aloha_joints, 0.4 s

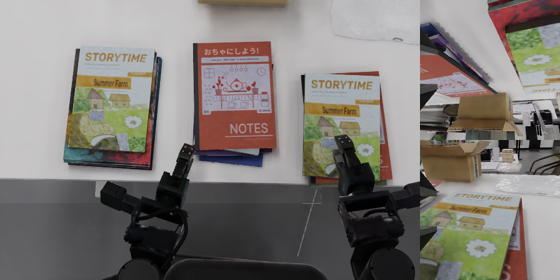R joints 20 -38 27 -109 -118 -20 -9, 385 -227 87, 84 20 -50, -48 -13 -87, 36. L joints 10 33 -57 -111 109 -47 7, 336 97 90, 87 -21 -44, 43 -11 90, 36. Camera 138 31 1152, 22 2 -98, 9 -100 0
[0.179, 0.580, -0.992, -1.939, 1.902, -0.821, 0.130, 0.34, 0.341, -0.664, 0.466, -1.904, -2.057, -0.353, -0.154, 0.34]

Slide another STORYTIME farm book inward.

[0.106, 0.499, -1.055, -1.869, 1.847, -0.786, 0.193, 0.34, 0.384, -0.709, 0.400, -1.890, -2.109, -0.293, -0.112, 0.34]
